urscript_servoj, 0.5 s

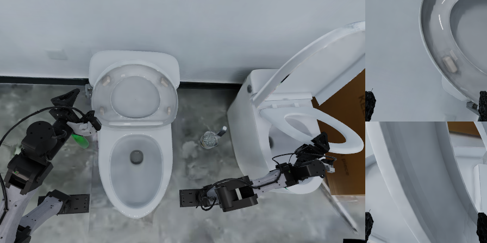R joints -76 85 63 19 -35 81, 204 -734 734, 75 -66 -4, -12 -7 -99, 94. L joints -27 62 87 -38 0 61, 299 160 852, 87 -44 -23, -39 -33 -86, 93. Camera -2 -6 1591, 30 -18 -93, -5 -98 18
servoj([-1.3297, 1.4807, 1.1064, 0.3307, -0.6128, 1.4136]) # right
rq_move(0) # right
servoj([-0.4723, 1.0906, 1.5242, -0.6553, -0.0062, 1.0698]) # left
rq_move(1) # left

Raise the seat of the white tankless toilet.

servoj([-1.0740, 1.5970, 1.3853, 0.3280, -0.4174, 1.5679]) # right
rq_move(1) # right
rq_move(4) # left
